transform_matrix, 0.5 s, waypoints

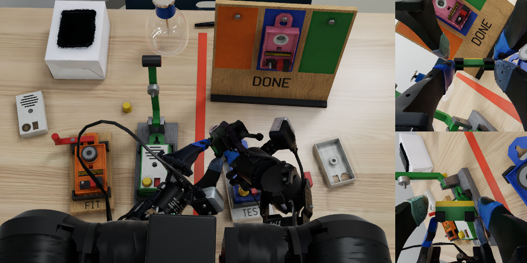R 296 -43 126, 65 47 -59, -39 -47 -79, 54. L 274 -27 124, 80 -60 -2, -37 -47 -80, 43. Camera -99 -8 1012, 42 1 -91, 2 -100 0
right matrix: 0.650 -0.387 0.654 0.296 -0.750 -0.468 0.468 -0.043 0.125 -0.794 -0.595 0.126; gripper: 0.054
left matrix: -0.474 -0.372 0.798 0.274 -0.646 -0.469 -0.602 -0.027 0.599 -0.801 -0.018 0.124; gripper: 0.043

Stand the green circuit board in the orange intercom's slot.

right matrix: 0.649 -0.386 0.656 0.265 -0.750 -0.472 0.464 -0.067 0.130 -0.793 -0.596 0.153
left matrix: -0.478 -0.366 0.798 0.275 -0.644 -0.471 -0.602 -0.027 0.596 -0.803 -0.010 0.126; gripper: 0.000
